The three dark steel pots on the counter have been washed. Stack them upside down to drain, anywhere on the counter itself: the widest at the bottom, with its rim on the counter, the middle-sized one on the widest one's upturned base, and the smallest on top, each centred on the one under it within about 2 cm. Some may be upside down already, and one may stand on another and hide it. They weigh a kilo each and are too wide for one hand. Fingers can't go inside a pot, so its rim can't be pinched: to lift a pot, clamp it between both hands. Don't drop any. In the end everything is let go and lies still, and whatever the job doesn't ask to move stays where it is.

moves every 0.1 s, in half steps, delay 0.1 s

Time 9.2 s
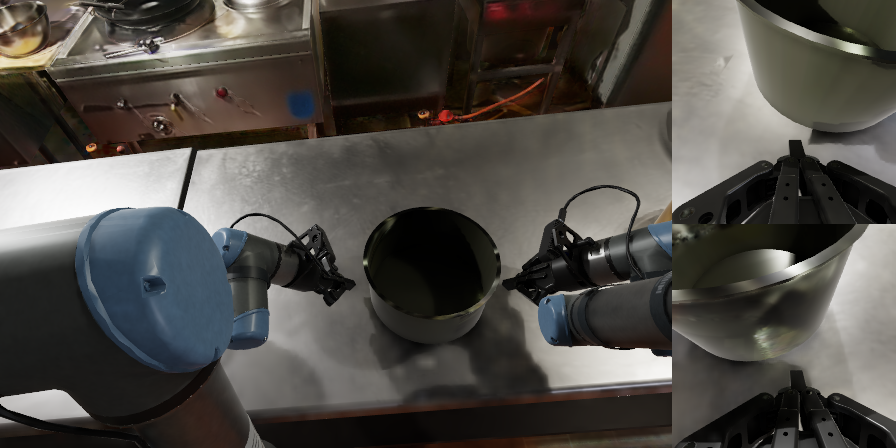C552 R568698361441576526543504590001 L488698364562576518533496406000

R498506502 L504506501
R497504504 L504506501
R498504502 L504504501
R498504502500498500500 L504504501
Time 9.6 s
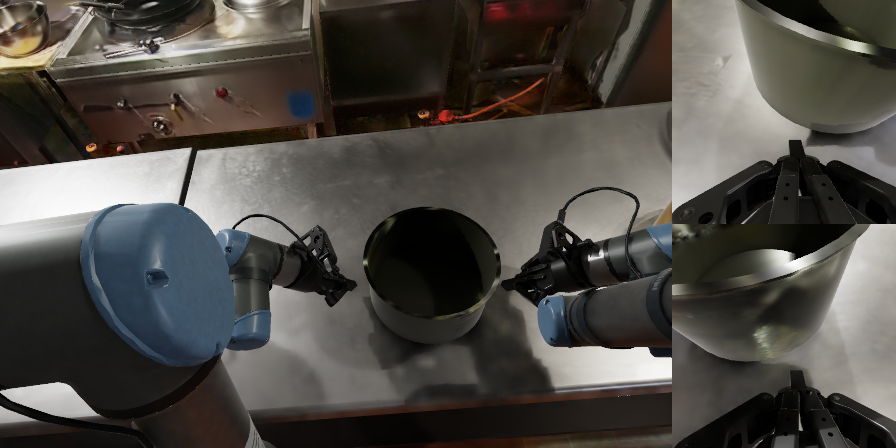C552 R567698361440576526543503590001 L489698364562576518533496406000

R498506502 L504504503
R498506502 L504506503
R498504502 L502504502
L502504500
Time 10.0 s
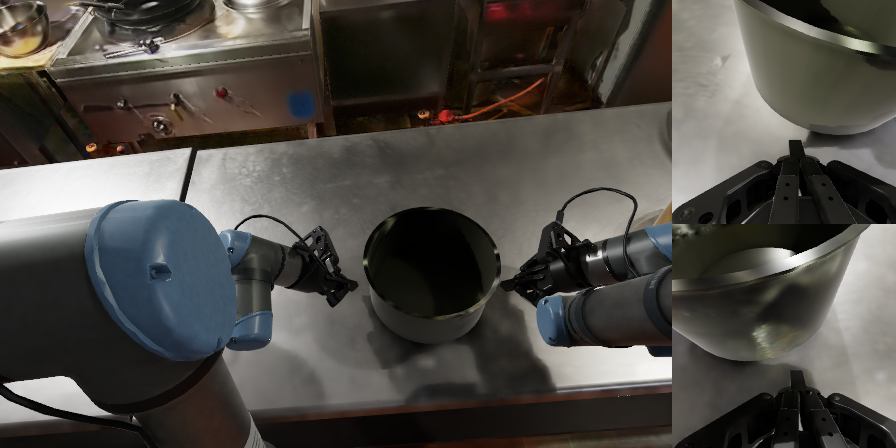C552 R567699361440576525542503591001 L490699365562576518533496406000

R500502502
hold
hold
hold
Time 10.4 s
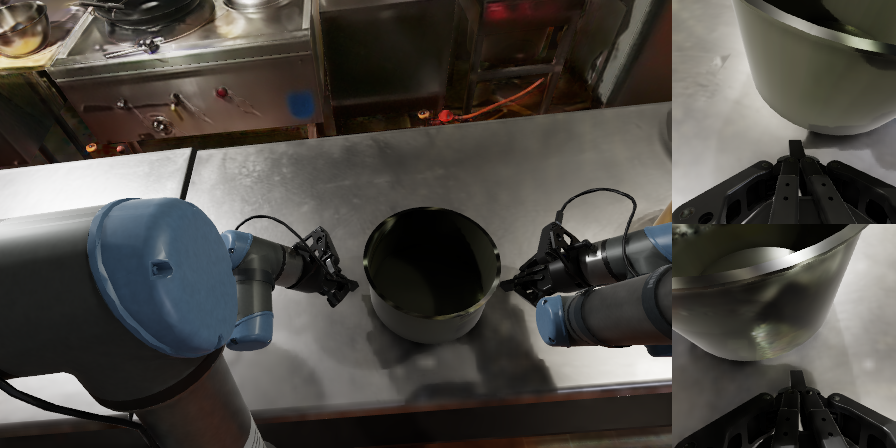C552 R567700361440576525542503591001 L490700365562576518533496406000

hold
R494500501 L506500501
R490500501 L508500499
R486500500 L510500499
R488502496 L508498501
R488502496 L508498499
R490502497 L508498501
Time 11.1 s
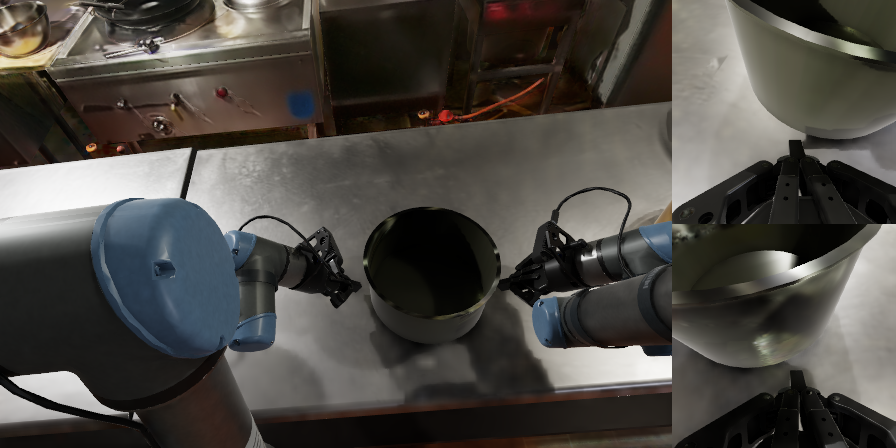C552 R565699362439575525542503591001 L492700364562576518533496406000

R490500499 L506498501
R492502499 L506498501
R492502499 L506498501
R494502497 L506498501
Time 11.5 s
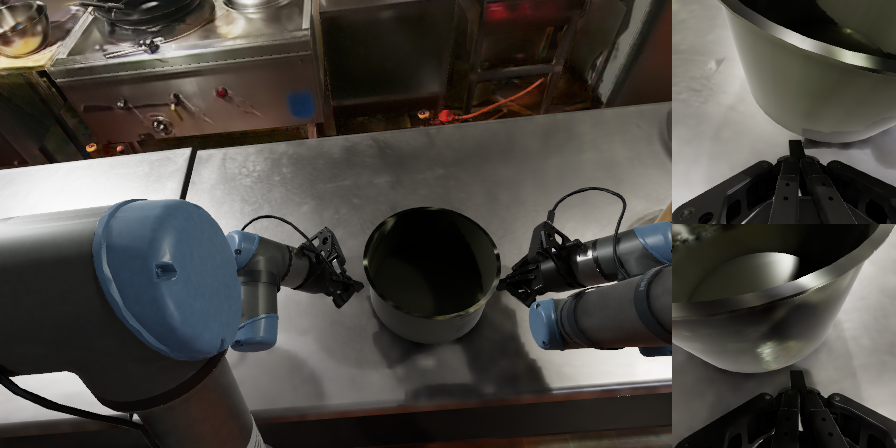C552 R563699362439575525542503591001 L493700364562576518533496406000

R496500497 L504498503
R496500497 L504498503
R496500499 L504500503
R494500499 L506500501
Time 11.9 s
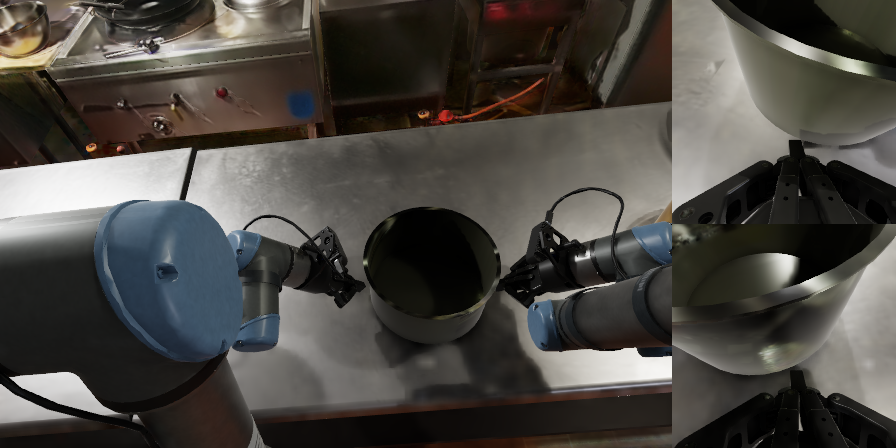C552 R562699361439575525542503591001 L494699364562576518533496406000

R496500499 L504500503
R494502499 L506498503
R494502499 L504498503
R496502497 L504498501
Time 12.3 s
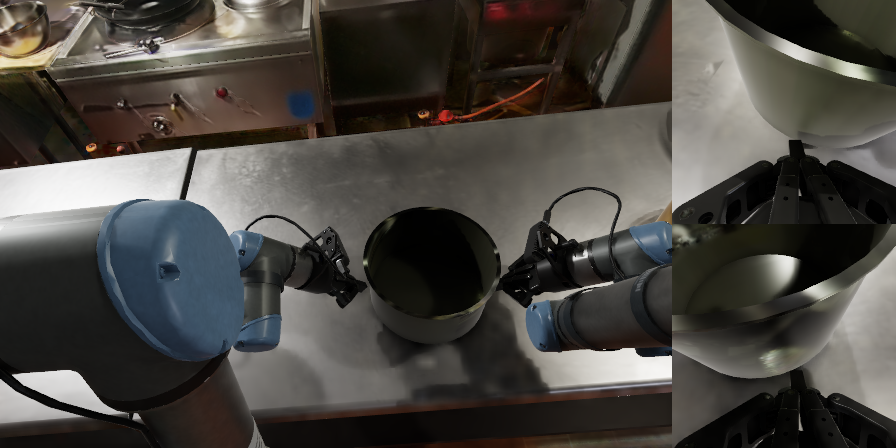C552 R561699362439575525542503591001 L495699364562576518533496406000

R498502498 L502500502
R498502498 L504500503
R496502497 L504500501
R496502497 L504498501
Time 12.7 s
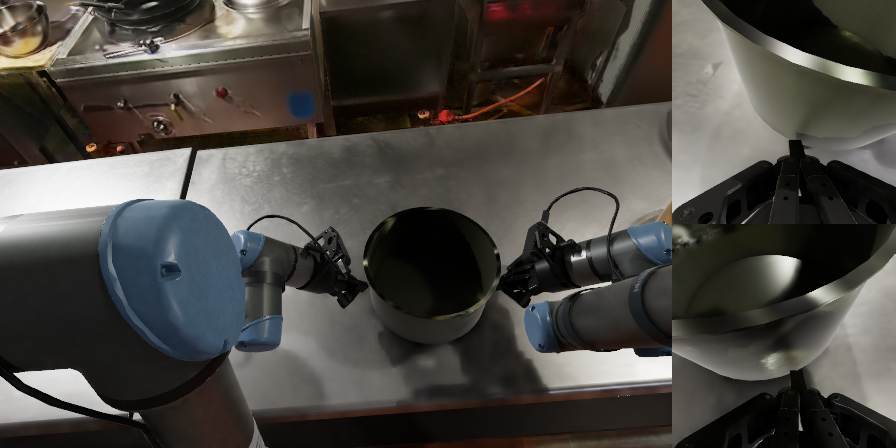C552 R561699362439575525542503591001 L495700364562576518533496406000

hold
R498500500
hold
L502498500
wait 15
R496498499 L504498501
R496498499 L504498501
R496498499 L504496499
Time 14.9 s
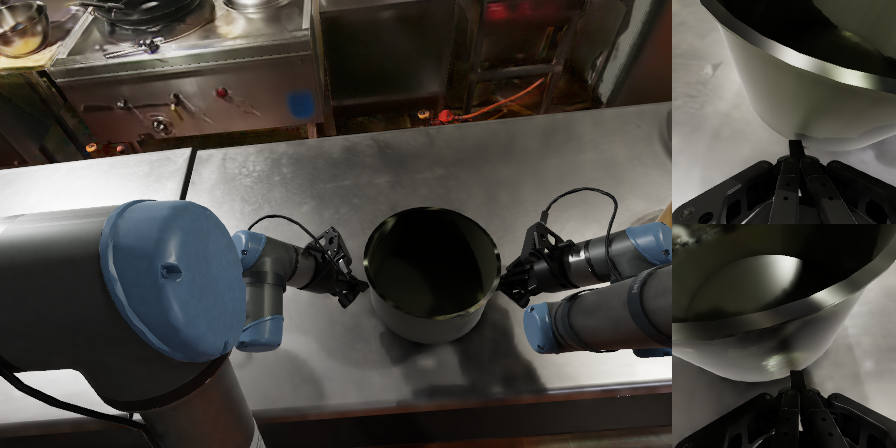C552 R560699362440576525542503591000 L496700364562576518533496406000

R494498497 L504496499
R494494499498498500500 L504494499
R494492499 L506494501498502498500
R496488501494498501500 L506490501494502499500
R495486503493498503500 L506488503492502499500
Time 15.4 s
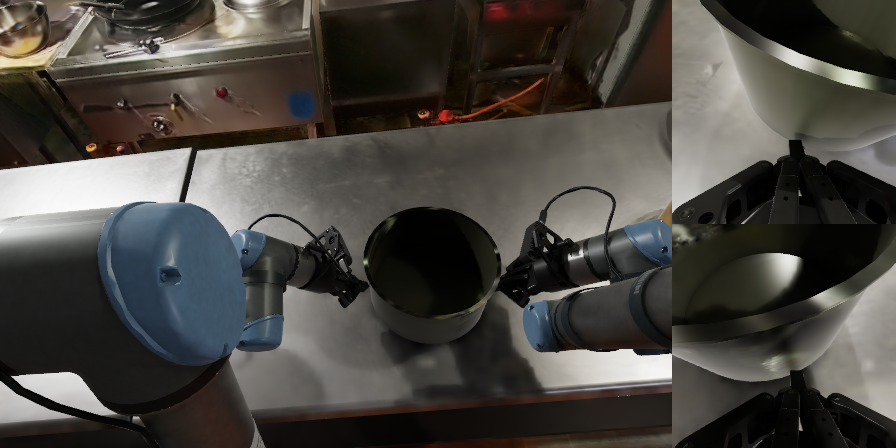C552 R560699361440577524542504591000 L496699364562577518533495406000

R495482505490498503500 L506484501490502499500
R493482505490498503500 L504484503490502499500
R493480505488500502500 L504482503488500498500
R493480505488500502500 L506482503488500500500
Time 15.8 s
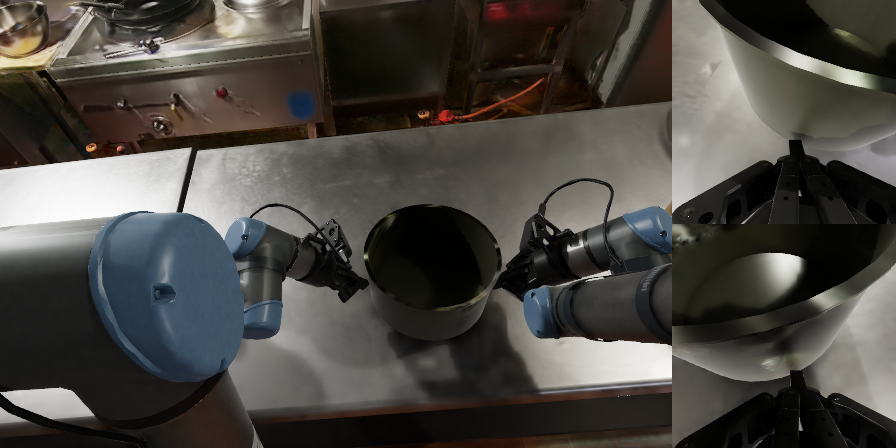C552 R560697362440578518542511590000 L496697364562578512532489406000

R493478505488500502500 L506482503486500500500
R495478505488498502500 L505480505486502500500
R495478505487498504500 L505480505486500498500
R495478507487498504500 L505482505488500498500
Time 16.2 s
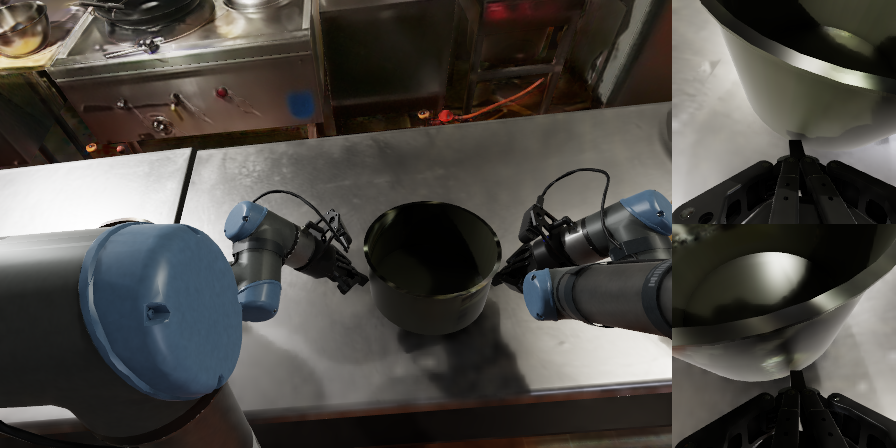C552 R560695362440579512542519589000 L496695365561579505532481407000

R495480507488500502500 L505482505488500498500
R495480507488500502500 L505482505486502500500
R495480507488500502500 L505482507486502500500
R495480509488500502500 L505482507486500500500
